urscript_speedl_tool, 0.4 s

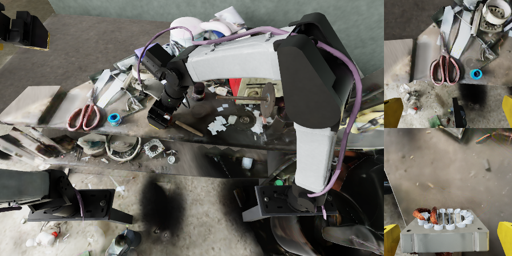R -86 489 360, -34 93 15, 40 0 92, 91. L -362 241 350, 2 89 45, 100 -2 -1, 94. Camera 547, 1 85 52, 100 -1 0

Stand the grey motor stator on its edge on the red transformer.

speedl(in_tool([0.001, 0.001, 0.000, -0.01, 0.01, 0.00]), a=5) # right
rq_move(9) # right
speedl(in_tool([0.000, 0.000, 0.000, 0.00, 0.00, 0.00]), a=5) # left
rq_move(0) # left
